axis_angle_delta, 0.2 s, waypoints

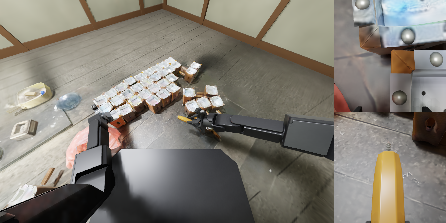R 460 -106 242, 32 74 -58, 91 -40 -1, 22. L 515 437 132, 42 25 -87, 59 -81 5, 40. Base. Camera 216 25 769, 50 -1 -87, 0 -100 1

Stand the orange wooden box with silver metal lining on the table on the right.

right position: 0.0 0.0 0.0; rotation: -0.95 0.11 0.31 0.1; gripper: 0.0
left position: 0.2 0.1 -0.4; rotation: 0.81 -0.58 0.03 0.2; gripper: 4.0
base: 0.0 0.0 0.0
